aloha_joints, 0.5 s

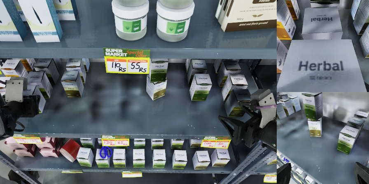R joints -3 31 16 -8 -35 -13, 245 -224 189, 78 54 -32, 57 -82 -1, 78. L joints 27 92 27 32 22 14, 369 427 83, 86 2 -51, 1 -100 -1, 54. Camera -82 34 672, 63 1 -77, 1 -100 0
[0.471, 1.614, 0.479, 0.560, 0.382, 0.252, 0.60, -0.045, 0.538, 0.277, -0.137, -0.613, -0.232, 0.87]

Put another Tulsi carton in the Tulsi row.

[0.468, 1.727, 0.444, 0.696, 0.406, 0.256, 0.48, -0.045, 0.538, 0.277, -0.137, -0.613, -0.232, 0.88]
